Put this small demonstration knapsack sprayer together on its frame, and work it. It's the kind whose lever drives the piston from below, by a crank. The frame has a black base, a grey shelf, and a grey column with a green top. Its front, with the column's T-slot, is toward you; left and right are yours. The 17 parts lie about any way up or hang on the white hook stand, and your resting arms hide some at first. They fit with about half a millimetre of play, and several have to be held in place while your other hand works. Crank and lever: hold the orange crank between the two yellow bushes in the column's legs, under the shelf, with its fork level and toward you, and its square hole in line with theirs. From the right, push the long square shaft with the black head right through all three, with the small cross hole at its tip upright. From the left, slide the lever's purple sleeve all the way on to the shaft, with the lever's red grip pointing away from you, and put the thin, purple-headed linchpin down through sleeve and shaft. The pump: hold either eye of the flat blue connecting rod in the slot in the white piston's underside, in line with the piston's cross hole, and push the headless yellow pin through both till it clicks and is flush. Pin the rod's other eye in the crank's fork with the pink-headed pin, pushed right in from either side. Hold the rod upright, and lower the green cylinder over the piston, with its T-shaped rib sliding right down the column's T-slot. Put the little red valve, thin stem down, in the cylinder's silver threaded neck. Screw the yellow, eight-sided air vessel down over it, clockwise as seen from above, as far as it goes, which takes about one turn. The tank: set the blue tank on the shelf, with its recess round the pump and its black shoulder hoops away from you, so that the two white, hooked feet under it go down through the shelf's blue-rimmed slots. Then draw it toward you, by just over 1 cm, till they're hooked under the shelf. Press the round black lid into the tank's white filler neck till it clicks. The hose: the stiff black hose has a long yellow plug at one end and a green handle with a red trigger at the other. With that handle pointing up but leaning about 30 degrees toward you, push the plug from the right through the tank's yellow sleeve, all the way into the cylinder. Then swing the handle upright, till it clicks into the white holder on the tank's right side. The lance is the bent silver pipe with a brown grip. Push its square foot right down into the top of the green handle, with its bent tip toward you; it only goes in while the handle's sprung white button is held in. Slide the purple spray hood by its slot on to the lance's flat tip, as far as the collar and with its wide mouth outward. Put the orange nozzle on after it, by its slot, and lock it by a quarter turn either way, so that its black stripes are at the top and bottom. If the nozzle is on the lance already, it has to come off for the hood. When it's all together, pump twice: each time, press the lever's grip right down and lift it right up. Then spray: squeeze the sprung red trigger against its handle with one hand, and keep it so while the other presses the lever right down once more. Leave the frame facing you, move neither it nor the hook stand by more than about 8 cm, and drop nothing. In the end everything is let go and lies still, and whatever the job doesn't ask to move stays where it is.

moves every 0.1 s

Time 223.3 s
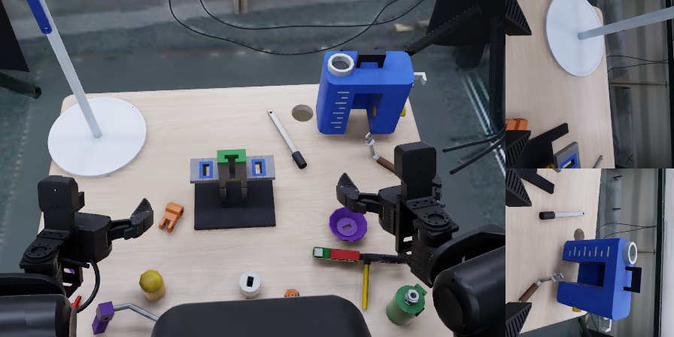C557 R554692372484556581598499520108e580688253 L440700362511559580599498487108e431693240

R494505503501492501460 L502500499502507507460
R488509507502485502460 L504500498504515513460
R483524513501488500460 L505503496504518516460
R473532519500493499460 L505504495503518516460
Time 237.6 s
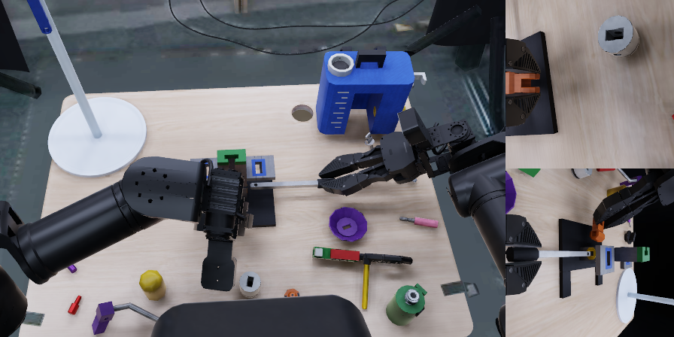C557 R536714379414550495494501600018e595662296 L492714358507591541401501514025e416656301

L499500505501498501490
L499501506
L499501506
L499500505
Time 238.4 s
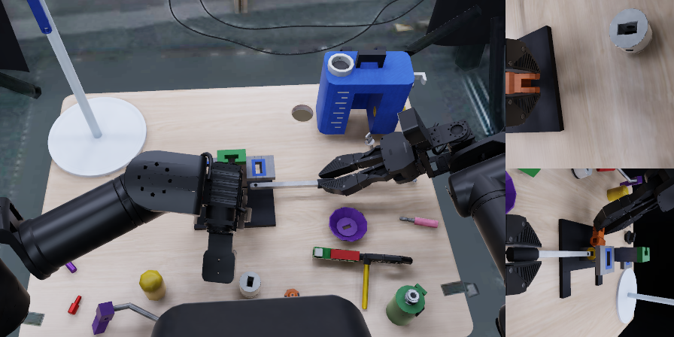C557 R536714378414550495494501600018e595662296 L491715361506591542401500512025e417655302

L500500504500498500490
L501500505500495500490
L502500506500493500490e506497504
L502500507500492501490e507497505
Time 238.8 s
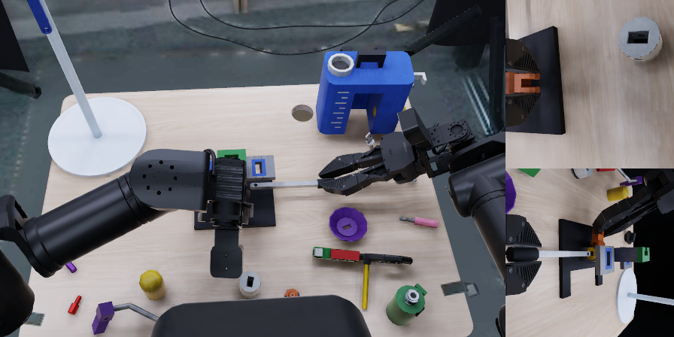C557 R536714378414550495494501600018e595662296 L492715363503591542400501505025e419655303

L502500507500492501490
L501500507500493500490
L501500507500495500490
L500501504500497501490
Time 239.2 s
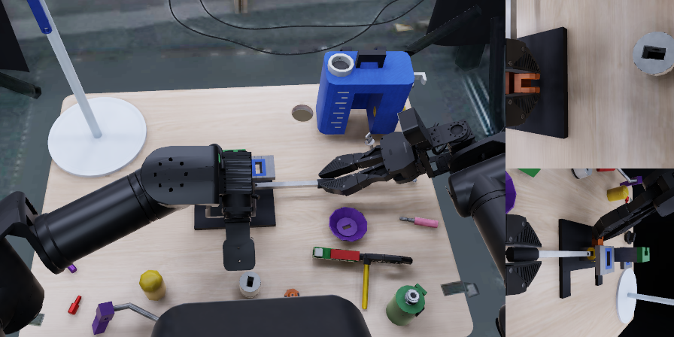C557 R536714378414550495494501600018e595662296 L493714366499591542400501497025e422655304

L500500505
L500500507500498500490
L499499507
L499499504e499493504
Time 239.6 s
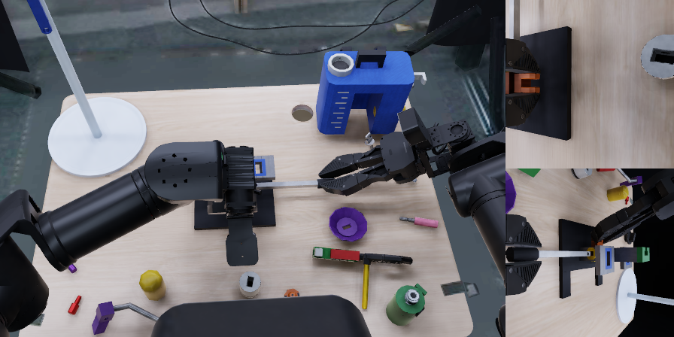C557 R536714378414550495494501600018e595662296 L493715368498591542400501495025e423654305

L499499502e498493503
hold
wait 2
R498500500
R495500500
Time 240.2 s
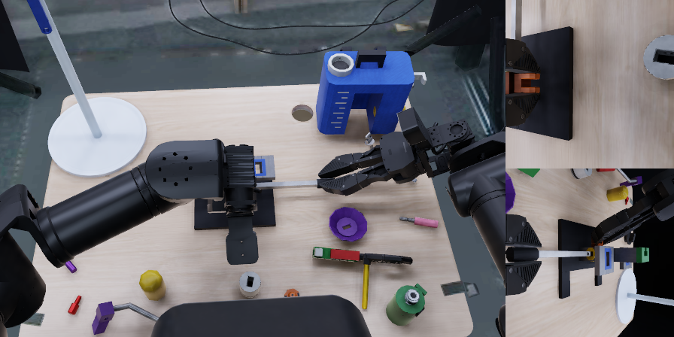C557 R535714378414550495494501600018e595662296 L493714368498591542400501495025e422653306

R494500500
R495501500
R495501500
R494501499
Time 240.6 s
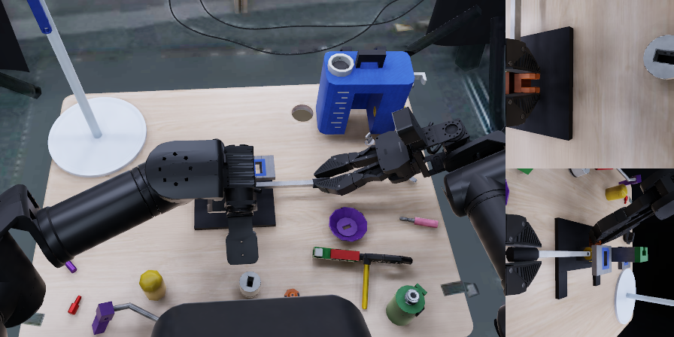C557 R533714379414550495494501600018e595662296 L493714368498591542400501495025e422653306

R493500499
R492500499
R494500500
R494500499
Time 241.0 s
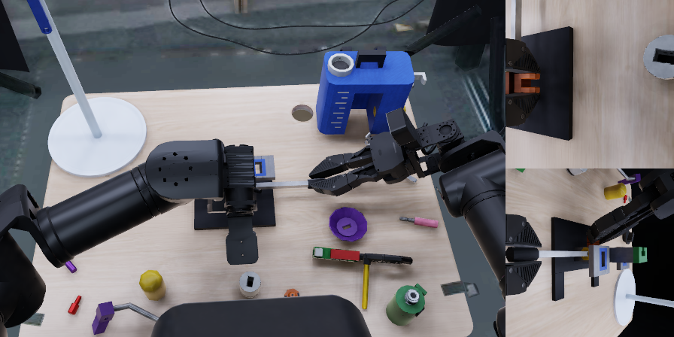C557 R531714378414550495494501600018e595663296 L493714368498591542400501495025e422653306

R493500499
R493500499
R493500499
R491500499
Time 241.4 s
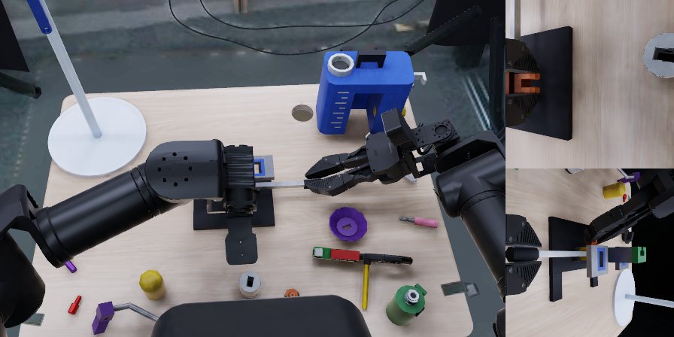C557 R529714378414550495494501600018e595663295 L492715368498591542400500495025e422653306

R493500499
R493500499
R492500499
R492500499
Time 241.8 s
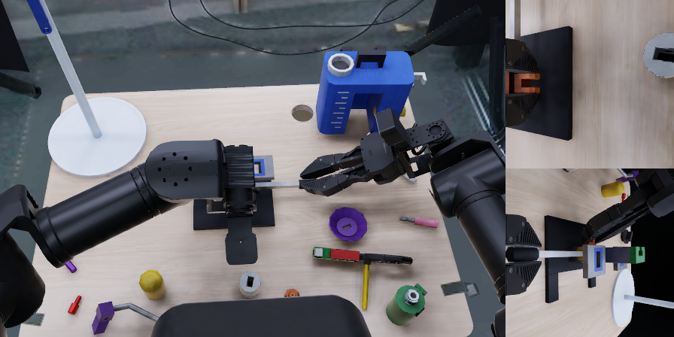C557 R526714378414551495494501600018e594664295 L492715368498591542400500494025e422653306

R495500499
R497500499
R498500499
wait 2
L501499500500500500514
L501499500500500500508
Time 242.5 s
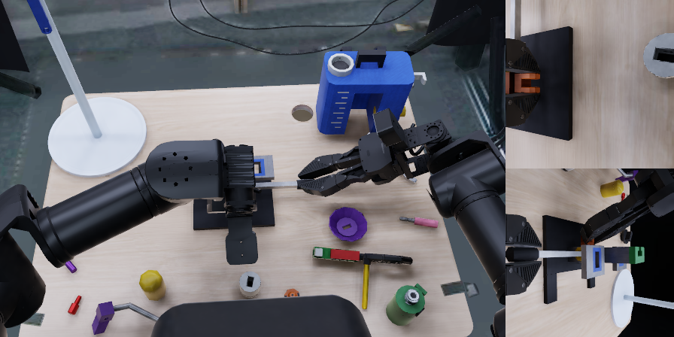C557 R525714378414550495494501600018e594664295 L493714368498591542400500494028e422653306

L501500500500500500507
L499502499
L499502499
L498502499
L498502499
R498500500500499500490 L498502499
R496500501 L498502499
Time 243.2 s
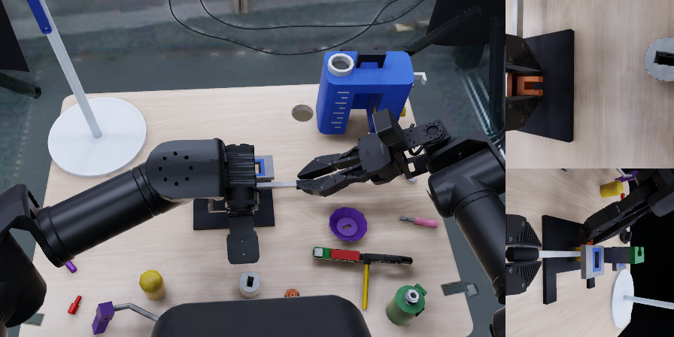C557 R525714378414550495494501600018e594664295 L493714368498590543400501495032e423653306

R494500501 L498502499
R494500500 L498502500
R494500500 L499502500
R493500499
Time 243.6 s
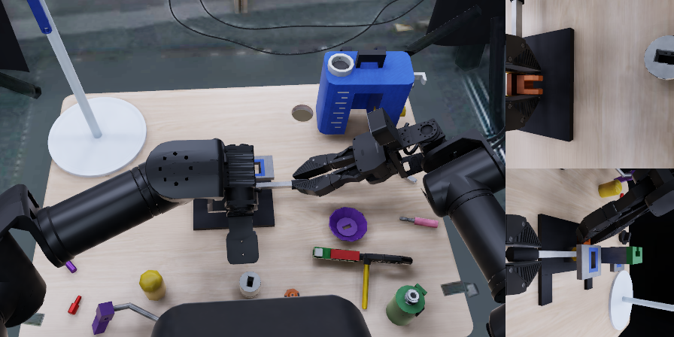C557 R523714378414550494494501600018e593664296 L493714368498591542400500494032e422652306

R494500499
R494500499 Le498494502
R493500499 Le497493503
R493500499
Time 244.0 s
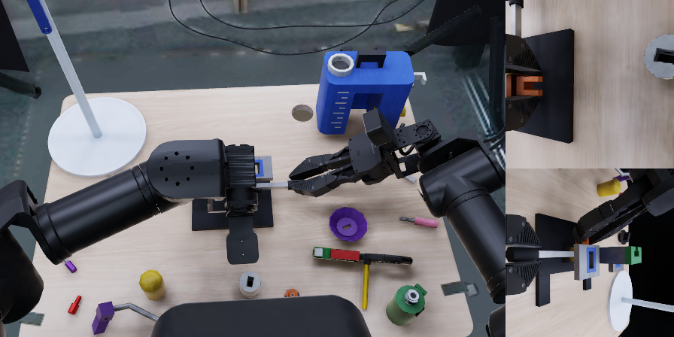C557 R521714377414550494494501600018e593665295 L492715368497591542400500494032e422651307

R492500500
R491500500
R490500500 L502499499
R490500499 L502499499
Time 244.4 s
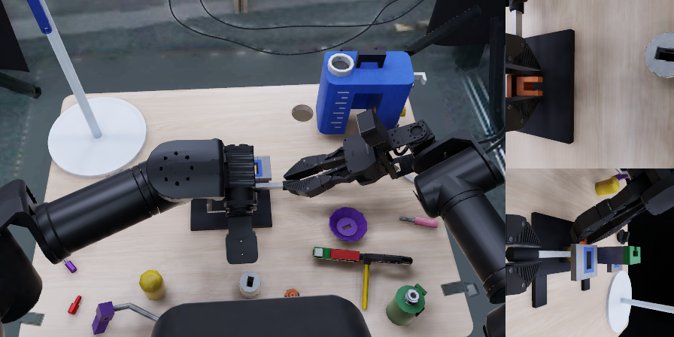C557 R518714377414550494494501600018e592665296 L492714368497591542400500494033e422651307

R491500499
R492500500
R490500500
R489500499
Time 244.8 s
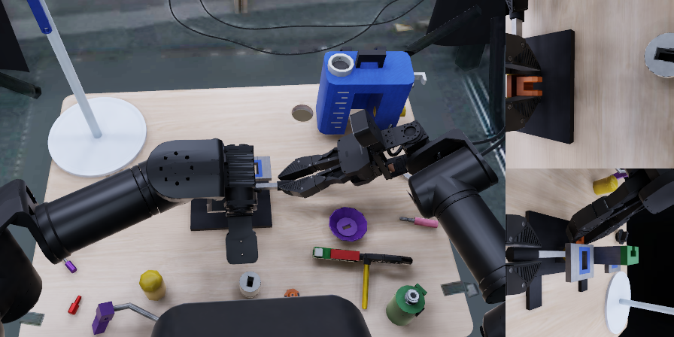C557 R515714377414550494494501600018e591666296 L492714368497591542400500494033e422651307

R493499500
R495499500
R497500500 Le498495502
Le498495502
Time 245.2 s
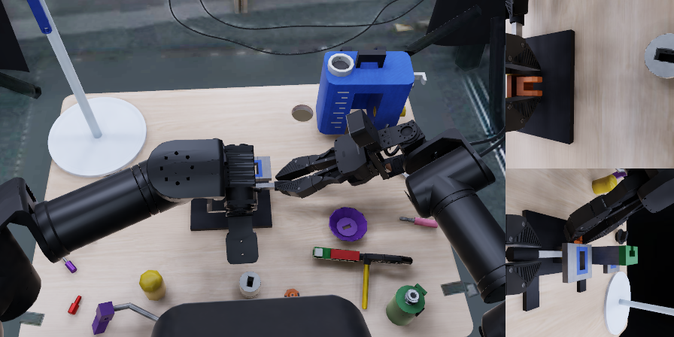C557 R514714377414550494494501600018e591666296 L492714368497591542400500494033e422650307

hold
hold
hold
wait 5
R500500500500500500514
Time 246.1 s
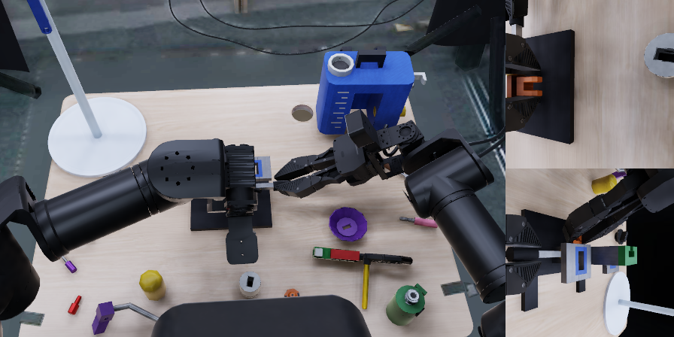C557 R514714377414550494494501600018e590666296 L492714368497591542400500494033e422650307

R500500500500500500507
R501500500500500500506
R503500502
R503500502
R503500502
R506502502500501501500
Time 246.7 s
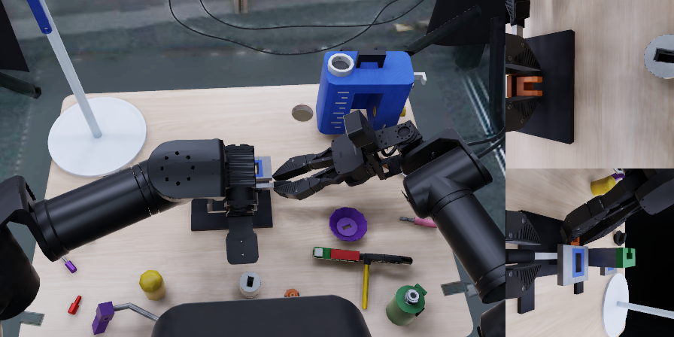C557 R513714376413550493493500600024e590666296 L492714368498591542400500494033e422650307

R509503502500501502500
R510504502500501503500
R507504501
R505503501
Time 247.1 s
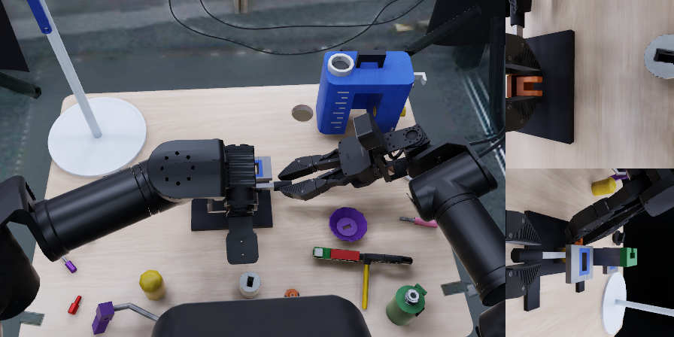C557 R516715377412547494493500600024e590666296 L493714368498591542400500494033e422650307

R502501501
R502501501499501501475
R502501501499501501475
R502501501500500500482
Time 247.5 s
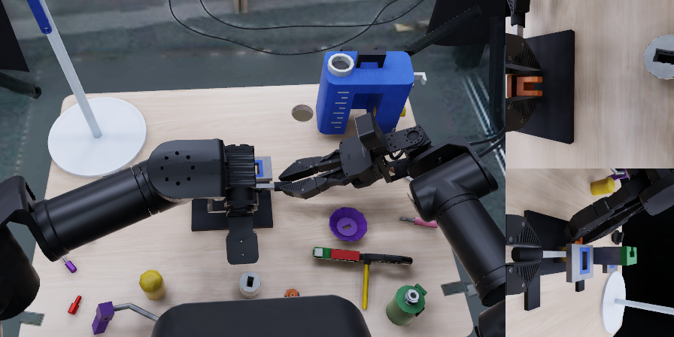C557 R516715377411546494493500600018e590666296 L493714368498591542400500494033e422650307

R501501500500500500482
R501501500500500499482
hold
hold
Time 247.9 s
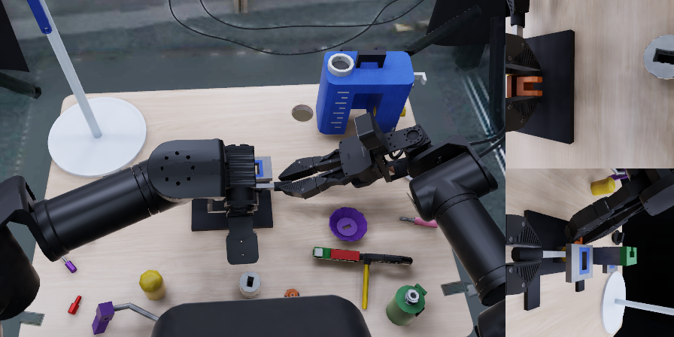C557 R516714377412546494493500600018e590666296 L493714368498591542400500494033e422650307

R502501500
R502501500
R501501500
hold
R501501500
R501501500
R501501500
R501501500
R501501500
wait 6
R499500499
R497499498
R494499498
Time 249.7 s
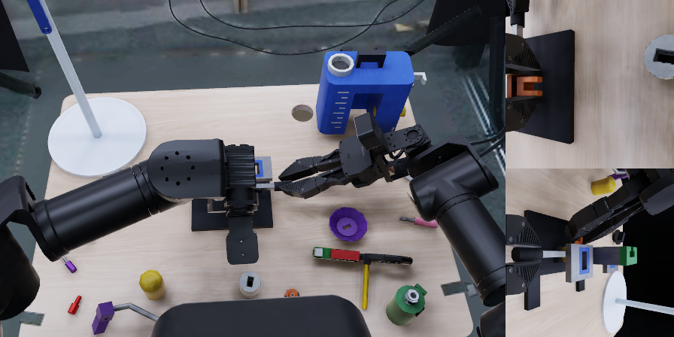C557 R516714377412547494494500600018e590666296 L493714368498591542400500494033e422650307

R491500498
R491500498
R490500498
R490499498
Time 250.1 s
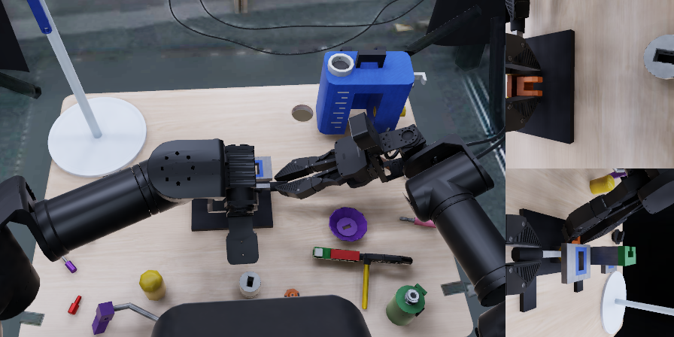C557 R513714377412547494494500600018e590667295 L493714368498591542400500494033e422650307

R490499498
R490499498
R490499498
R490499498
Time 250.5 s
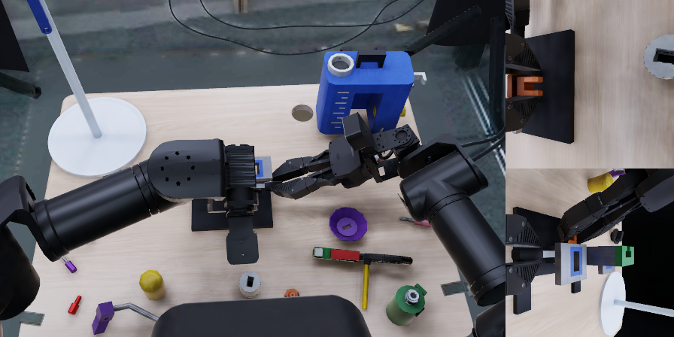C557 R511714377412547495494500600018e589667296 L493714368498591542400500494033e422650307

R490499498
R489499498
R490499498
R490499498
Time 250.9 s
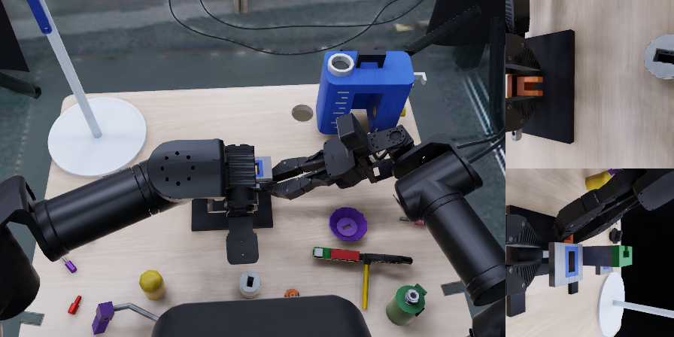C557 R508714377412547495494500600018e588667296 L493714368498591542400500494033e422650307

R490499498
R490499498
R490499498
R489499498
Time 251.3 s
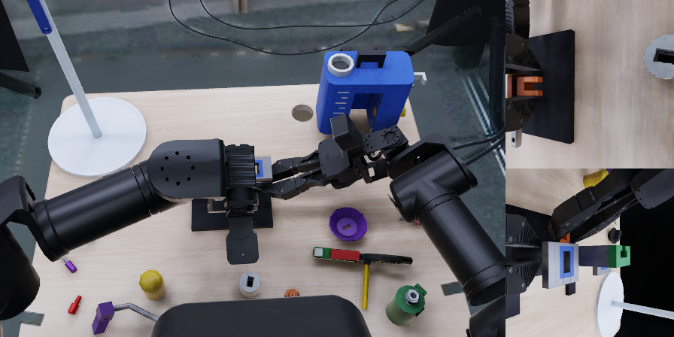C557 R506714376412547495494500600018e587668296 L493714368498591542400500494033e422650307

R490499498
R490499498
R489499498
R490499498
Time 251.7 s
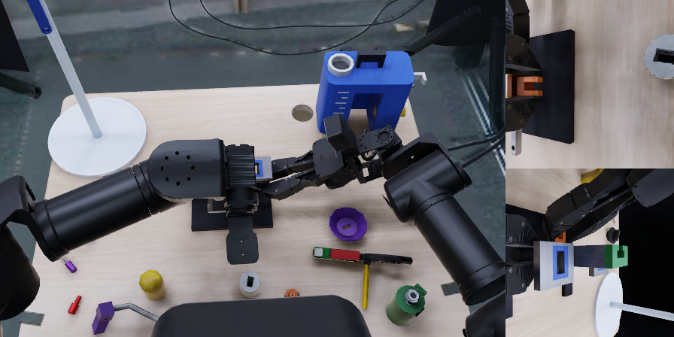C557 R504714376412547495494500600018e586668296 L493714368498591542400500494033e422650307

R490499498
R489499498
R490499498
R493499498
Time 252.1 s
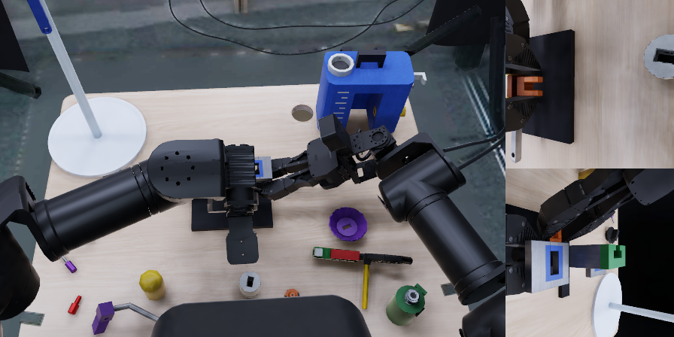C557 R501714376412547495494500600018e585668296 L493714368498591542400500494033e422650307

R495499498
R495499498
R495499498
R495499498
R495499498
R495499498
R495499498
R495499498 L500500500500500500510
R495499498 L500500500500500500510
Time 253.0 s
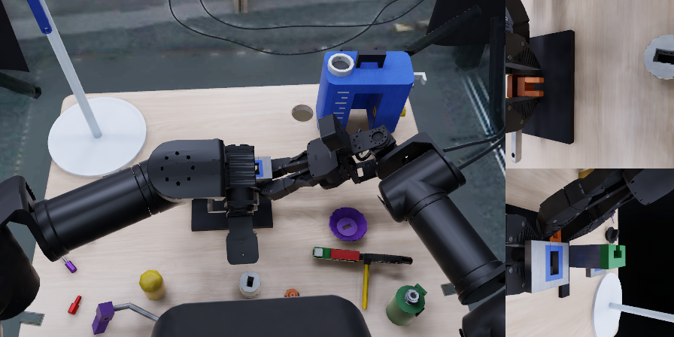C557 R501714376412547495494500600018e585668296 L493714368498591542400500494035e422650307

R495499498 L500500500500500500508
R495499498
R495499498
R495499498
R495499498
R495499498 L500488494
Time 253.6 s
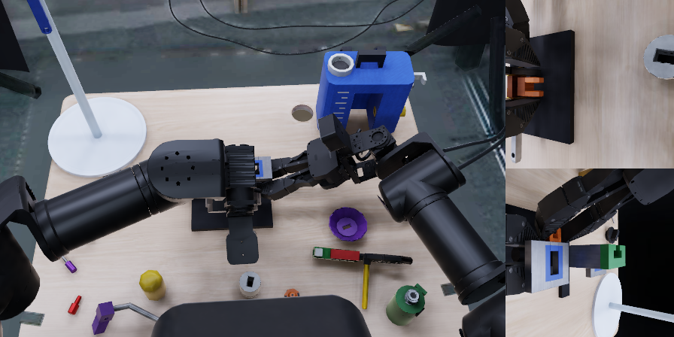C557 R501714376412547495494500600018e585668296 L493714368498591542400500494042e422650307

R495499498 L500476489
R495499498 L493471481501499502492
R495499498 L486475475501497504492
R495499498 L481486471500496504493
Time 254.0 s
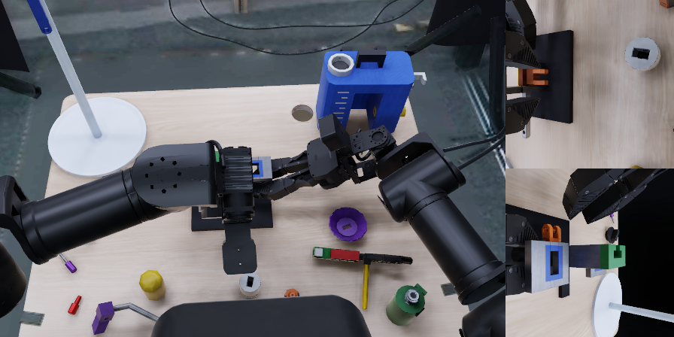C557 R501714376412547495494500600018e585668296 L489704359493590542400496491036e417648306

R495499498 L479496470499496505500e480491495
R495499498 L477500470499496506500e480487497
R495499498 L485498483501499505500
R495499498 L485499482500498504500
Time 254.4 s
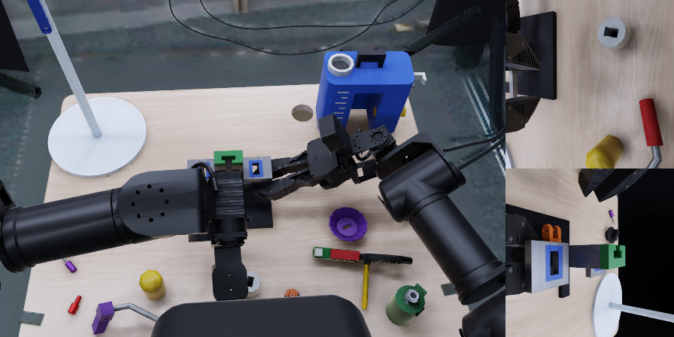C557 R501714376412547495494500600018e585668296 L482703349485590541401490487035e411645305

R495499498 L478498477500496505500
R495499498 L476500470500496506500e484487496
R495499498 L486501480500498504500e490481502
R495499498 L484499483500498505500
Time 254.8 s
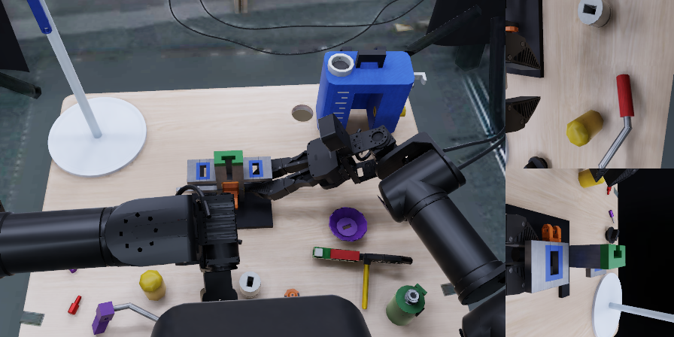C557 R501714376412547495494500600018e585668296 L475703340478589540403484482035e406641304

R495499498 L478498478500496506500
R495499498 L476499471500496506500
R495499498 L484498483501499504500
R495499498 L483499483500498505500e497474504
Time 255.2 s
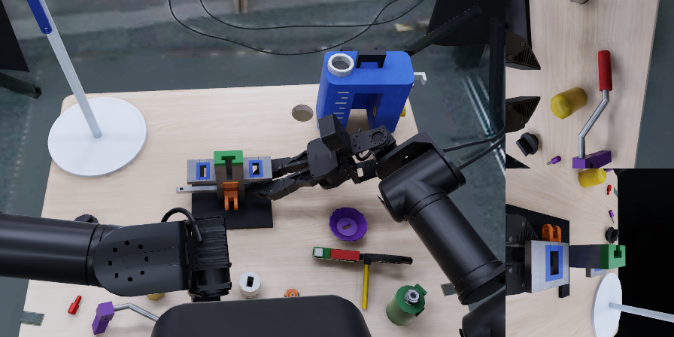C557 R501714376412547495494500600018e585668296 L468703331470587538405478478035e404633304

R495499498 L478498477500496506500e500466507
R495499498 L475497472501497507500
R495499498 L484498483500499505500
R495499498 L484499483500498505500
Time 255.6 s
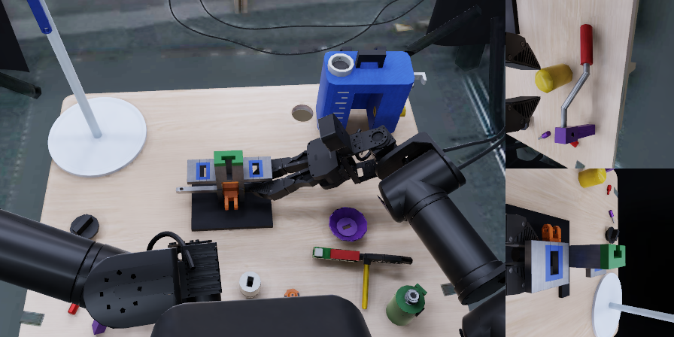C557 R501714376412547495494500600018e585668296 L460702323463585537408471473035e404623306

R495499498 L479498477500496505500e509471506
R495499498 L476498473500497506500
R495499498 L483498484500498505500
R495499498 L487499485500498504500e510484505
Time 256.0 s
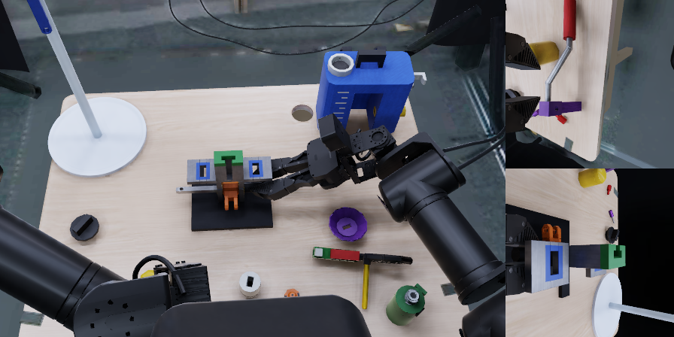C557 R501714376412547495494500600018e585668296 L453702314456583535411466469035e407616308

R495499498 L487498486500498503500e512482505
R495499498 L487498487500499503500
R495499498 L490499490500499503500
R495499498 L492500491500499503500e513488505
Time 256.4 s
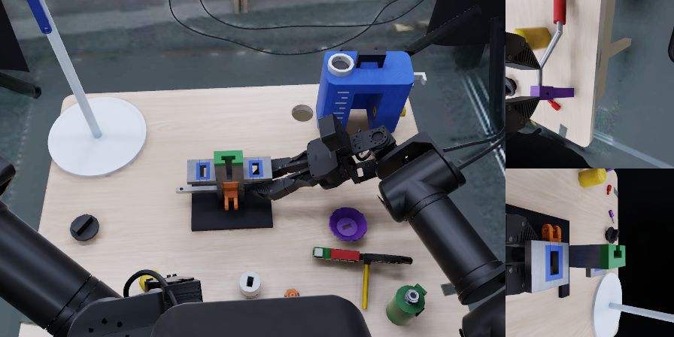C557 R501714376412547495494500600018e585668296 L450702310452581534413463468035e410612309

R495499498 L494500493e516484505
R495499498 L493498495501499502500
R495499498 L493498495
R495499498 L494499494e513487503
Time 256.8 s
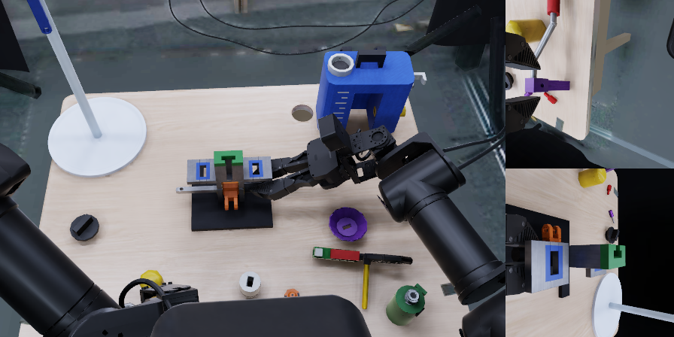C557 R501714376412547495494500600018e585668296 L447702306450580533414461466035e414607311

R495499498 L495499495500499502500e517484504
R495499498 L496498499
R495499498
R496499498
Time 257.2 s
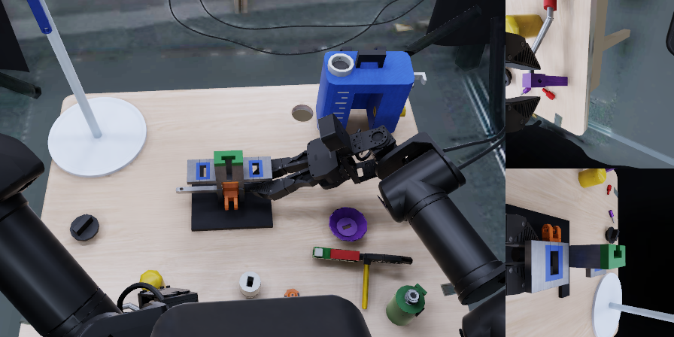C557 R501714376412547495494500600018e585668296 L446701306449579533415459466035e418604312

R496499498
R495499498
R495499498
R495499498
R495499498
R496499498 L495510504
R496499498 L491519506
R495499498 L490519504e508500503
R495499498 L491516503e510497503
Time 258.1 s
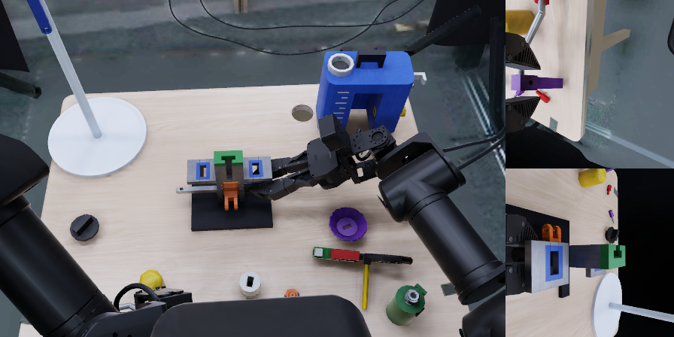C557 R501714376412547495494500600018e585668296 L444708308449580533415460466035e419605312

R496499498 L492511505
R496499498 L492510504
R495499498 L495509502
R495499498 L496507501
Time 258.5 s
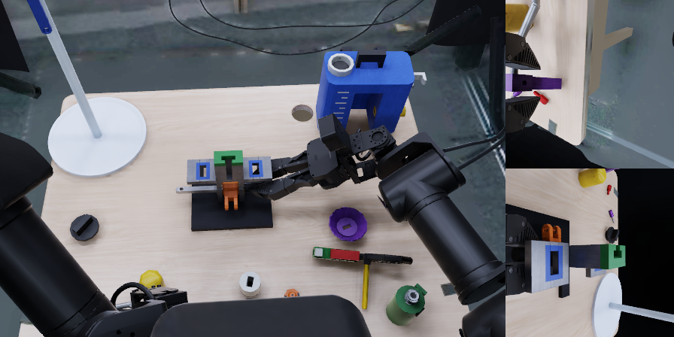C557 R501714376412547495494500600018e585668296 L441711309449579533415460466035e420605313

R495499498 L496506500
R496499498 L496506501e503501501
R496499498 L496507501e503501501
R495499498 L496506502
